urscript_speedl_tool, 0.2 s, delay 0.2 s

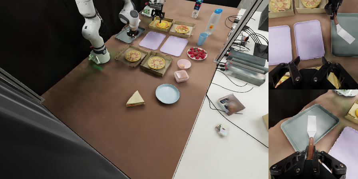R -69 795 1240, -9 89 45, 98 0 20, 23. L 194 706 1350, -13 98 -16, -79 0 61, 87. Camera 867, -6 83 56, 100 7 0

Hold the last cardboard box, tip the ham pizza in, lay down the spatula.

speedl(in_tool([0.000, 0.000, -0.045, 0.00, 0.01, -0.01]), a=5) # right
rq_move(134) # right
speedl(in_tool([0.000, 0.000, 0.000, 0.00, 0.00, 0.00]), a=5) # left
rq_move(2) # left
